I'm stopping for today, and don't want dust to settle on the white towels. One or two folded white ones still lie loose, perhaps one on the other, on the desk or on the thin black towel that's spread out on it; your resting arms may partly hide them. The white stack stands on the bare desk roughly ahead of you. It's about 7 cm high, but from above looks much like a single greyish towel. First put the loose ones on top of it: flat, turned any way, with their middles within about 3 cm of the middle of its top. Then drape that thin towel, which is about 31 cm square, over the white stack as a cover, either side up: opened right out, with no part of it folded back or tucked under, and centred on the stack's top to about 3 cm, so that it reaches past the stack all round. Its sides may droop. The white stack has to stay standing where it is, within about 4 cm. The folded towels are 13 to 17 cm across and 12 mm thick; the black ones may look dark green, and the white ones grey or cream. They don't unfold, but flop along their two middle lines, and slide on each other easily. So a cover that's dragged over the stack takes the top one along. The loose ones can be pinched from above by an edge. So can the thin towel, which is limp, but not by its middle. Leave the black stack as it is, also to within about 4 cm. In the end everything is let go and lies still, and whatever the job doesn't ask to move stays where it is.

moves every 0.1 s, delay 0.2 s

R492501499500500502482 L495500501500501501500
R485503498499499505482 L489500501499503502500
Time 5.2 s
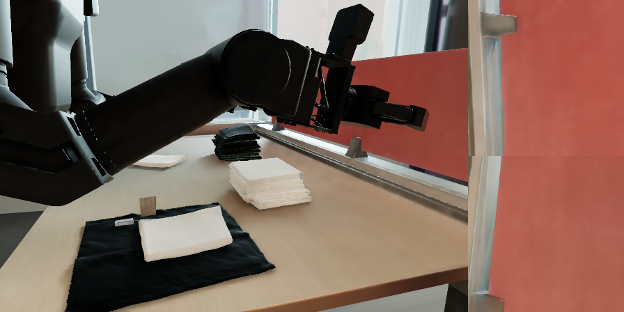C513 R570516380587527542544500410105e442516328 L538519484596526511511499401107e402516464

R474505497498498508460e493497480 L480501502499505504491e482495522
R467505496498497510465e491496475 L475502503499506505491e477492527
R469505495497497509476 L476502505500505505493
R469504495498498509480 L476502503499505505490
R466505495498498510487 L474501503499506505492
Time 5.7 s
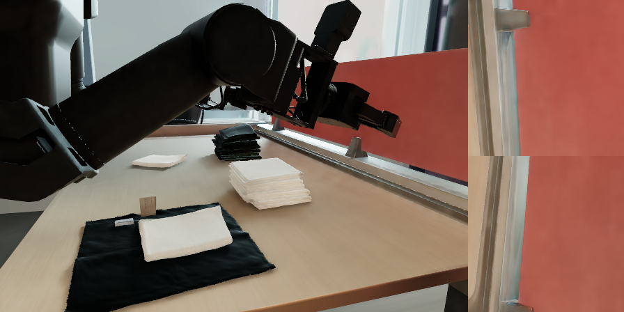C513 R558519379581539544547503412060e440515323 L529519485595532503504498400098e396515470

R463505495497498510491e491497488 L472501504500507506494
R475503496498498507500e496497487 L481501504500504504500
R476503495497498507500 L481500503500504504492
R469506495497498510500 L476502501499506505492
R464504496498497510500 L472501505500506505494
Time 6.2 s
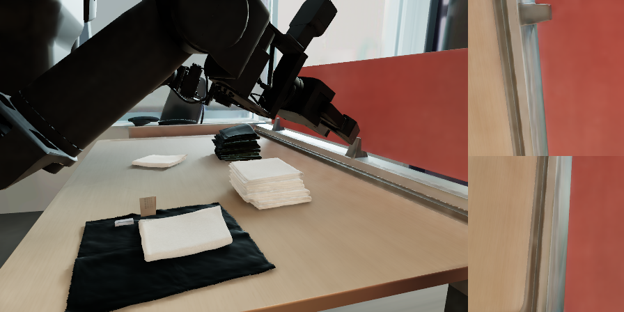C513 R542522377571554545549507413047e436514319 L518520485591540493494496400089e388511476

R477502496499498506500e497498493 L480501503500504504500
R476504497498498507500e500499496 L480501503500505504492
R470508493496498510500 L476501502500507505492
R465505496496498511500 L471502505501506507494
R482503493496500506500 L481501503500504504500
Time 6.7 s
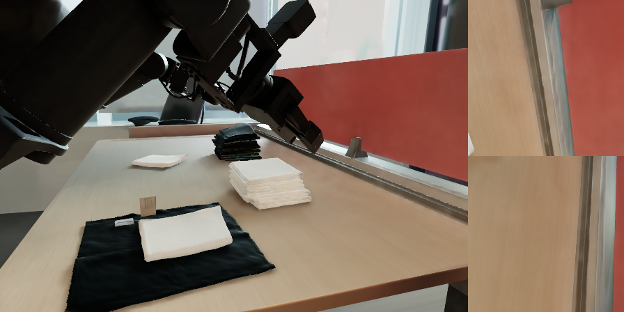C513 R525524376558567546552513416047e435514317 L507520486587547483484495402076e380507481

R478508494495500508500 L481501503500504504492
R470511496494501510500 L474502502500506506492
R467513497494501511500e503490477 L471501504501507506494
R466514500493501512500e504483465 L470502504501508506490
R464516500492501512500 L468502504501508507491
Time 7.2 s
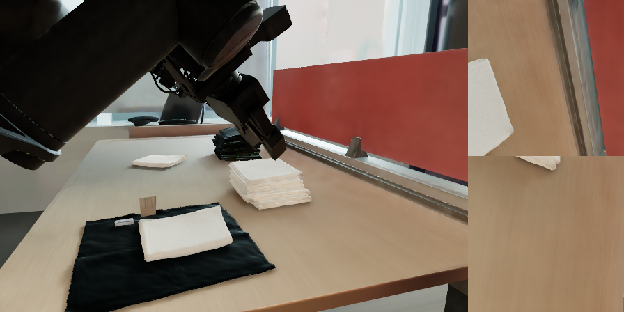C513 R512527375548578540549514414047e438510309 L495520488580555475474493404068e372501486

R465516502493501511500 L470502504501507506494
R464515502493501512500e508483474 L471502504501507506491
R463514502493501513500e512480473 L469503504502507507492
R465513500493501511500 L471502505502506506494
R480507502496500506500 L483501503501504503500
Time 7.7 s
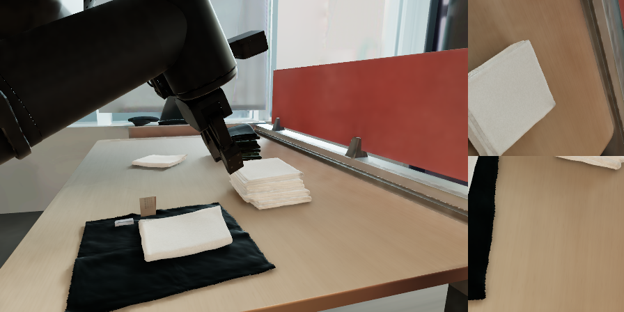C513 R493535374530592526543511410047e441503296 L478521489568564464461491408053e363491491

R483506502497500505500e512487486 L488501502501503503495
R483506500497501506500e517482482 L488501501501503503495
R481506500497500506500 L488501502501503502500
R485505501497500505500 L490501501501502502500
R488504501498501504500e514488492 L492501501
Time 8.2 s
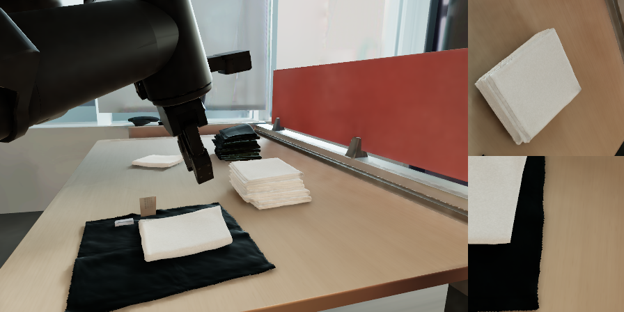C513 R485538375521595521540511409047e446497290 L472521490564567462456490411047e358486492

R492502500498500502500e514488491 L494501501500502501500
R493502500498500502500 L496501500
R493502501499500502500 L497501501
R492502501499500503500e511491495 L497500501501500501500
R492503501499501503500e514488493 L497500500
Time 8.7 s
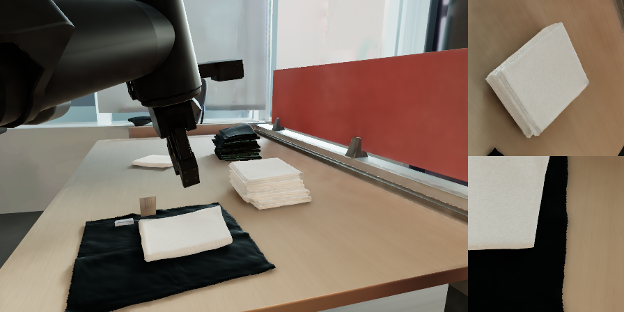C513 R481539375517597518539510408047e450493287 L470522490562568461455490411047e356485492

R495502500 L497500500
R497501500
Re505496498
Re505496499
hold
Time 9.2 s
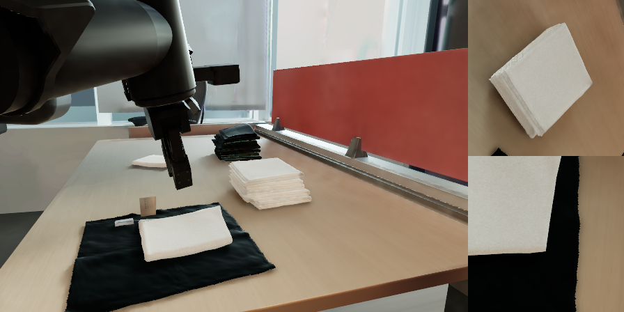C513 R478540375514598517538510408047e453491286 L469521490561569461455490411047e356484492

hold
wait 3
R502506500
R504512500
R506524501e507498501
R507531502e508499502
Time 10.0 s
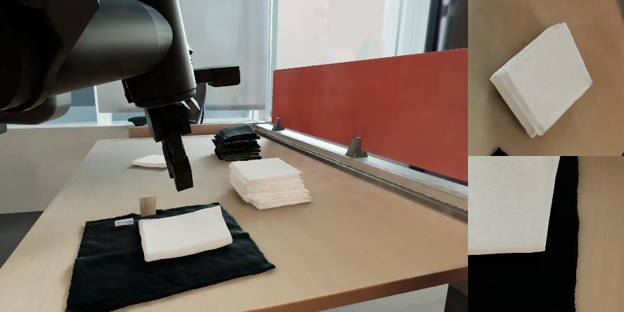C513 R479542375515597517538510408047e454490285 L469521490561569461455490411047e356484492

R507526499
R505521499
R504519501
R504518501
R503514501e506500503
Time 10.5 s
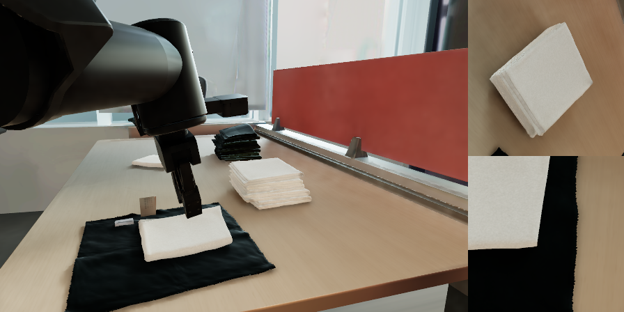C513 R482554376515598517538510408047e456490286 L469521490561569461455490411047e356484492

R503511500e506499502
R503508499
R502508500
R502508501
R502508501
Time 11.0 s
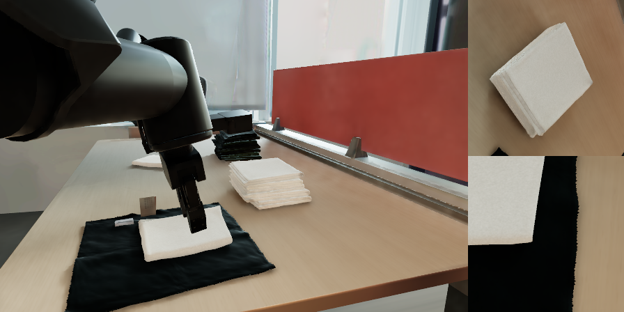C513 R484560376514598517538510408047e456491287 L469521490561569461455490411047e356484492

R502507501
R501505501
R500503500
hold
hold
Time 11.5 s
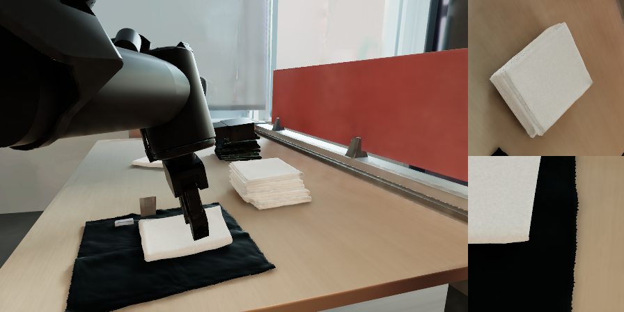C513 R485562376514598517538510408047e456492288 L469521490561569461455490411047e356484492

hold
R500503500 L496502503501500502500
R500506500 L492504507503500503500
R500510500 L483509514507498506500
R499513500 L476513519510496508500
R498513500 L472514521511496509500
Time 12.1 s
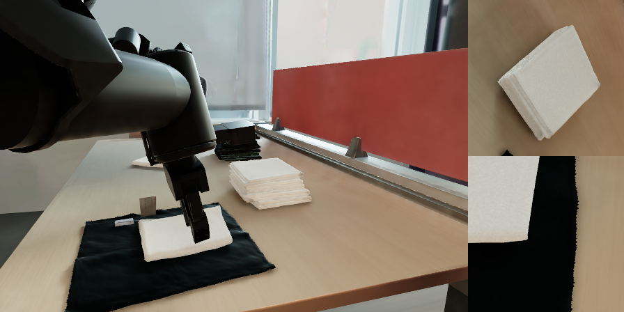C513 R485565376515597517538510408047e456493289 L465523493558573465456492410047e354482492

R498511500 L471514521510496510500
R499508500 L478511517508496508500
R499506500 L478510517508496508500
R499505500 L475512520509495509500
R499503500 L478510517508496508500
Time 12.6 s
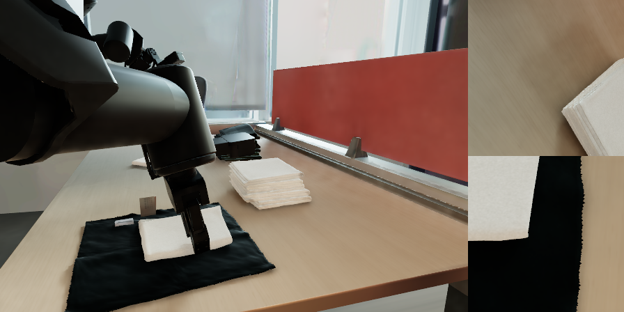C513 R485569376515598517538510408047e455494290 L453529503548586483463502407047e349475491

R499502500500500501460 L478510516508496508500
R499501500500500501460 L474511520509495510500
R499500501500500501464 L478509516507496509500
R500500500499500500484 L479508516507496508500
R500500500500500500492 L475509520508494510500
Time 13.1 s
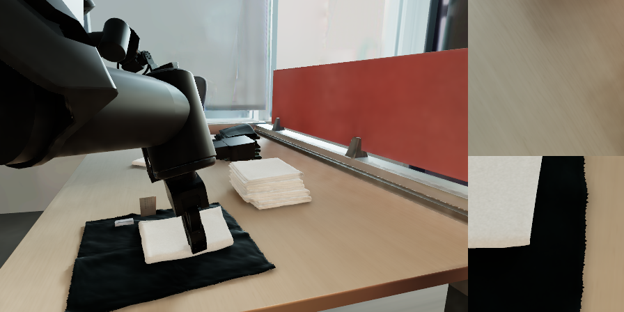C513 R485570376514598517538510408010e455494290 L441535513535594499470510405047e346470492

R500500500500500500492 L478508516507495508500
R500500499500500500492 L480508515507495508500
L475511517507494510500
L481509514506495508500
L486506510504497506500
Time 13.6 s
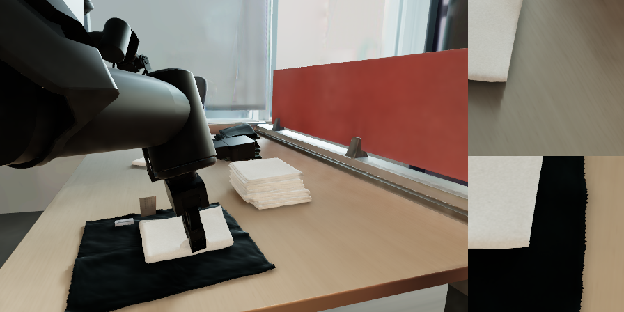C513 R484570376514598516538510408009e455494290 L429539522519597515478519404047e347467494

R500494501 L494503504502499503500
R499488502 L498501502
R499483504
R500482505
R501484504
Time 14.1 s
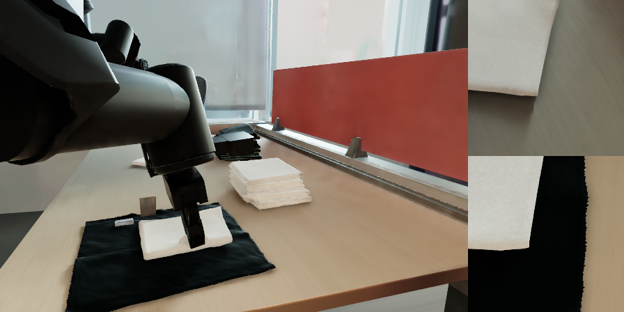C513 R484567376513598516538510408009e456494290 L425540524514597519479521404047e348467496

R502487503
R502490503
R502493502
R501493502
R501492502
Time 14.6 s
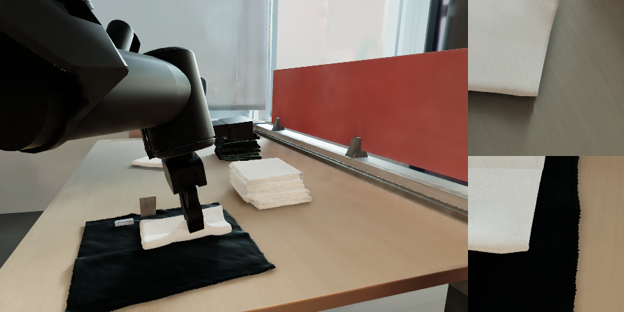C513 R483561378513598516538510408009e457493289 L426540524514597519479521405047e348466496

R501491503
R501491502e508494499 Le500495503
R501494502e508495498 Le500495503
R501498501
hold
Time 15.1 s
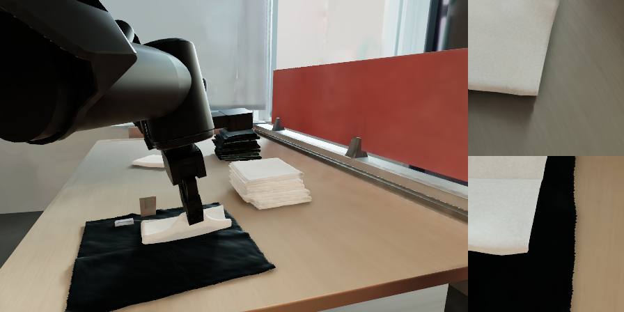C513 R484558378514598516538510408009e458492289 L425540524514597519479522405047e348466496

hold
hold
hold
R500493504502500500492
R500487508503500500492
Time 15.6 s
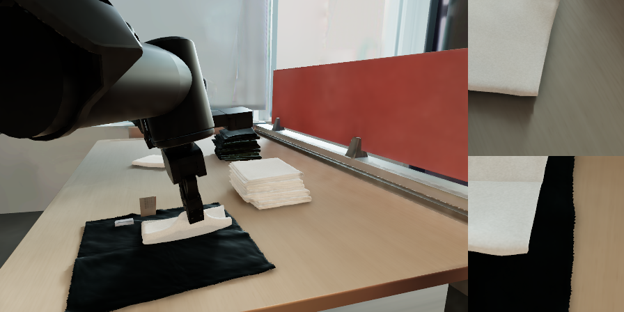C513 R484558378514598516538510408009e459491289 L425540524514597519479521405047e348465496

R500474515507501500492
R500464520509502500492
R500455527511502500492
R501450531513501500492e513497504
R505449537513501500492e518501511
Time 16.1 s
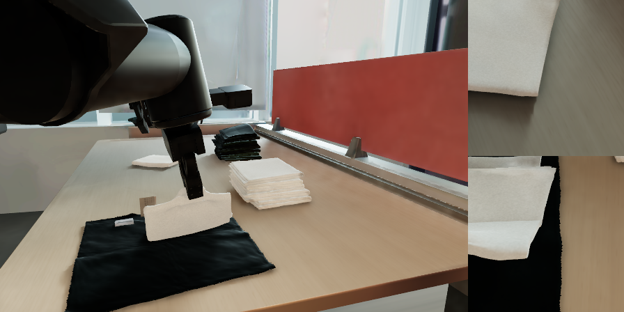C513 R483544386513595528536522409009e461491290 L425540524514597519479521405047e348465496

R508452538511502500492
R509455544511502501492
R511457546510501501492
R514462549509501500492e533504538
R514466550509501500492e535498539
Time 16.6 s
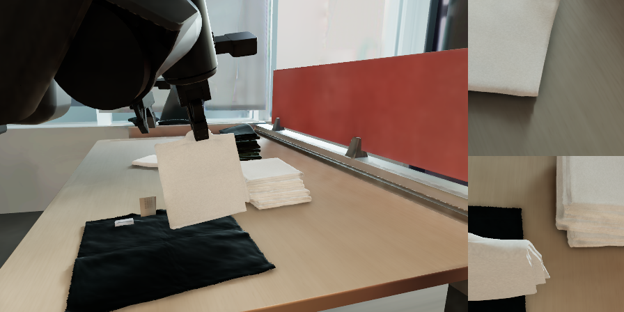C513 R486521406511588545532540414009e469494300 L425540524514597519479521405047e348465496

R512477544506501500492
R510485539504501500492
R509490536503501500492e523493529
R507493524e522486516
R508495524
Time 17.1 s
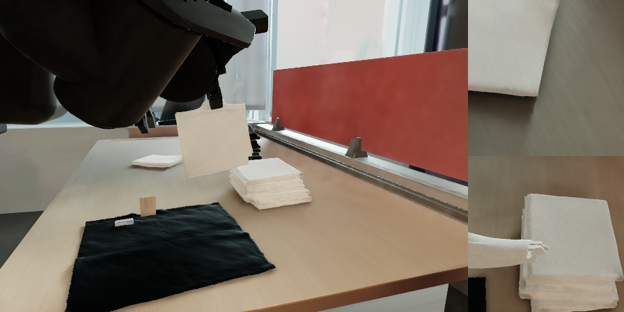C513 R491510428512583554529549418009e481495319 L425540524514597519479521405047e348465496

R508496531501500500492
R509495536503500500492
R507496526e515488518
R508497526501501500492e517484518
R512497530
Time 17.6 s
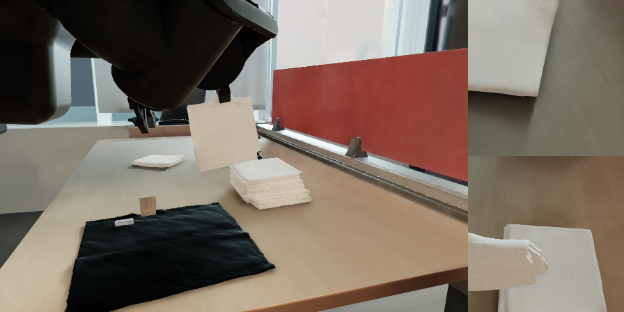C513 R495509441511582557529552420009e487492330 L425540524514597519479521405047e348465496

R512497536502500500492
R508498525
R509500524
R512501530501500500492e511484524
R514500536e512480527
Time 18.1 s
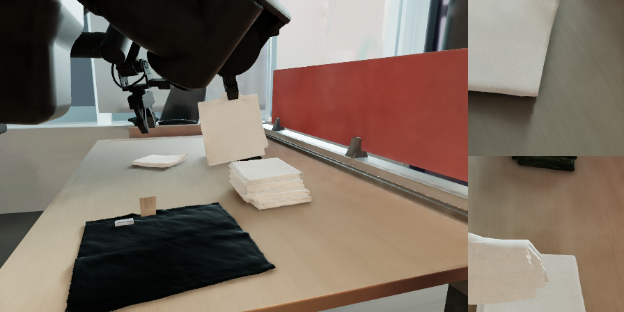C513 R500508455512581558528553420009e492487341 L425540524514597519479521405047e348465496

R512500524500501499492
R511501524501501500492
R515505528
R517505529501500500492e504484525
R521510521e505483518
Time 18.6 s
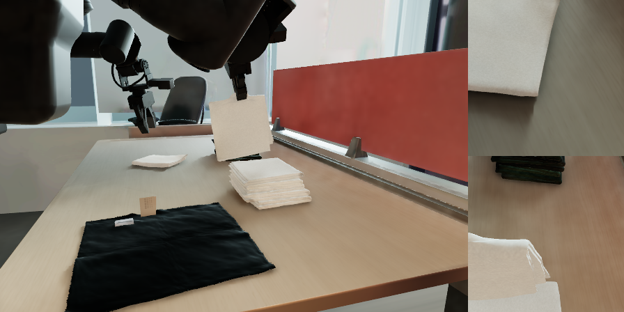C513 R506509470512579560527555421009e495481352 L425540524514597519479521405047e348465496

R525515515
R524520498497500501492
R521521484496499502492
R516516484497499501492
R513516481496499500492
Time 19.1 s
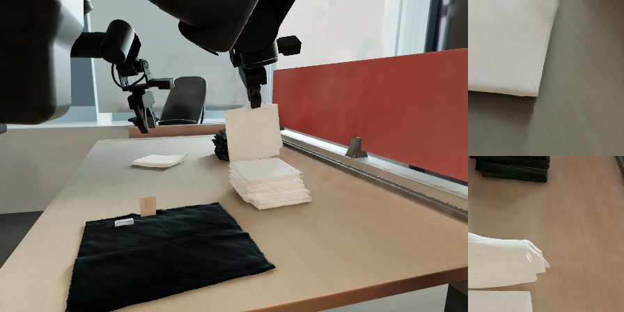C513 R517517473510581558527554420009e497476357 L425540524514597519479521405047e348465496

R510518477494498501492
R513522472493499501492e506494487
R512524473493499501492
R510526474492498500492
R509527475492498500492
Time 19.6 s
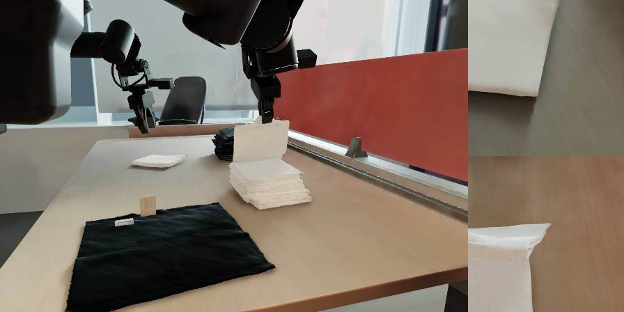C513 R523527462508586551528547416009e499475352 L425540524514597519479521405047e348465496

R506517484495499500492
R506519485495500500492
R505524484494499499492
R505527483493499499492
R503520488495500500492
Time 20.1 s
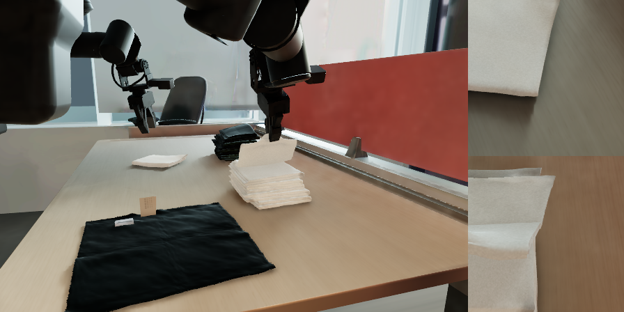C513 R527538452508591541529537412009e499474350 L425540524514597519479521405047e348465496

R501516492496500499492
R500515494497499499492
R500515495497499500492
R500512495
R499510497498500500492
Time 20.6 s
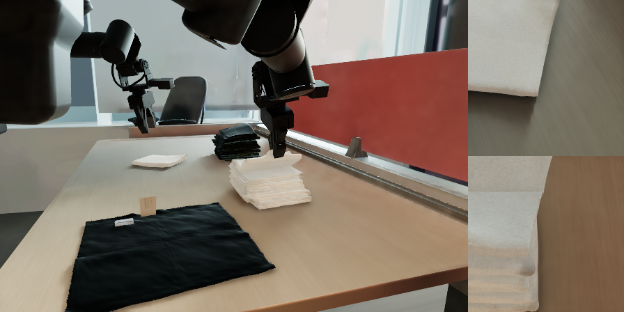C513 R528546447509593535530531410009e499475351 L425540524514597519479521405047e348465496

R499509497
R499508498
R499508498499499499492
R499509498
R498506499
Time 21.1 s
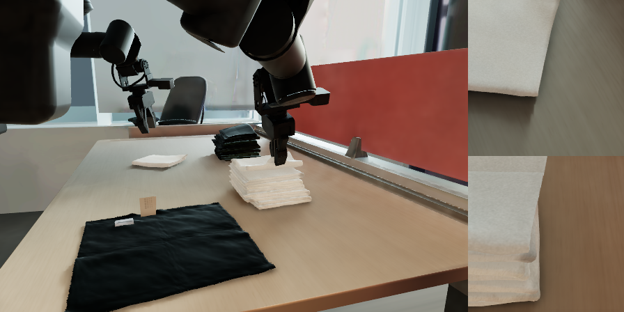C513 R529550446510594533530529409009e498476351 L425540524514597519479521405047e348465496

R498503500
R498501500
R498501500
R498501501
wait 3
R500500500499500500518
R500499500499500500518
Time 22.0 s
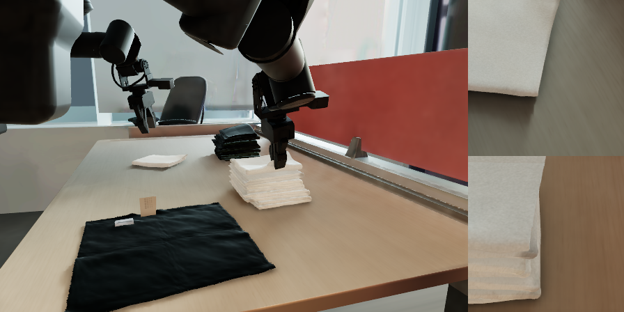C513 R529551446510594532531528409009e498477351 L425540524514597519479521405047e348465496

R500494500500500500525
R501490500500500500514
R502482500500501500518
R501476500500501500512
R502483501501500500508
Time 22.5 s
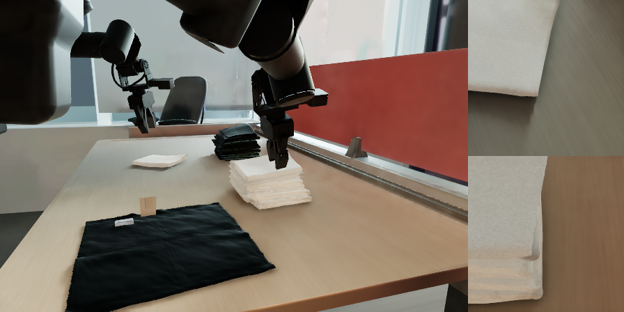C513 R528548446509595531531527409038e498476351 L425540524514597519479521405047e348465496

R503493501
R502499499
hold
hold
hold
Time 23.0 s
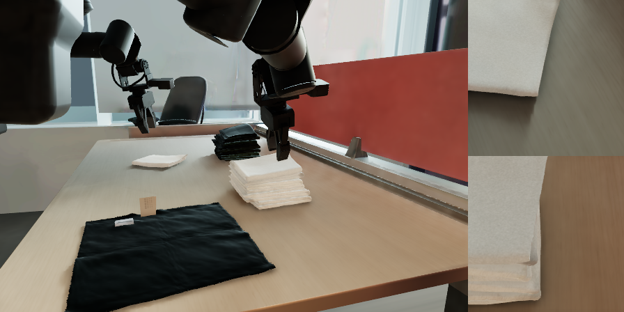C513 R528544446509594532531528409045e500474349 L425540524514597519479521405047e348465497

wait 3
R499497496499498500500 L500506501499500500500
R498495492499495499500 L499512502498501501500
R498492484499490499500 L498524505496502502500
R497489478498486498500 L497533507495504502500
R500491483498491498500 L496525504496502502500
R498491484499490498500 L495525504496502503500
R495491478498486499500 L498531506495503502500
